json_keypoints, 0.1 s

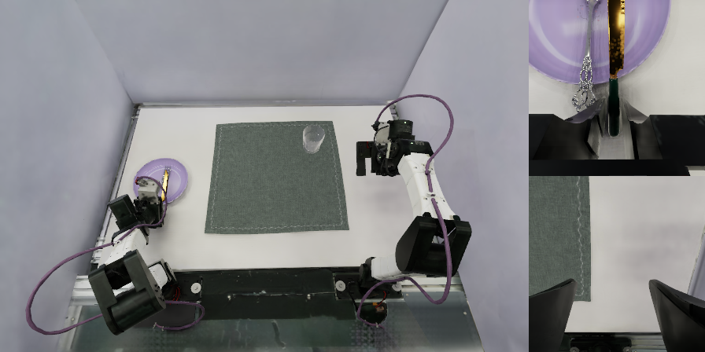R 329 -344 160, 49 1 -87, 2 -100 0, 91. L 245 371 26, 75 -9 -66, -11 -99 1, 22. Camera -161 15 957, 51 -1 -86, -1 -100 0
{"right": {"points": [270.5, -345.1, 265.1, 327.6, -288.6, 160.1, 330.1, -399.5, 160.3]}, "left": {"points": [155.1, 381.5, 104.8, 242.4, 350.1, 26.0, 247.0, 391.4, 25.6]}}

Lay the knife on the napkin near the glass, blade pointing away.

{"right": {"points": [270.6, -345.0, 265.2, 327.8, -288.5, 160.2, 330.3, -399.4, 160.5]}, "left": {"points": [155.1, 381.5, 104.9, 242.7, 352.1, 26.0, 246.9, 389.5, 25.7]}}
